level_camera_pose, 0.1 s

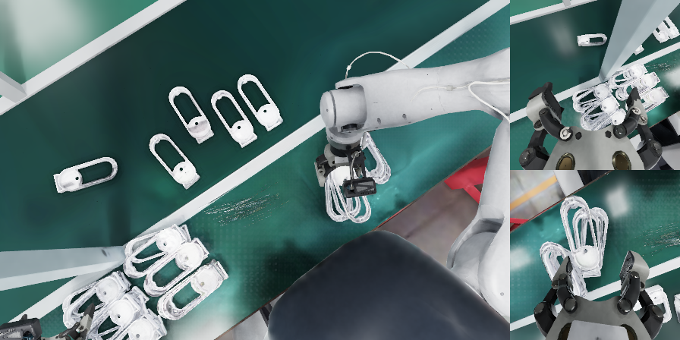R 207 1084 155, 7 88 -47, -99 0 -15, 91. L -402 953 -143, -14 59 79, 98 -3 20, 121. Camera 1196, 0 99 16, 100 0 0
R552771289507588453401500485091 L399738214486559579598497520121

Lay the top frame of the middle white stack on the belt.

R552770288508587452402500482092
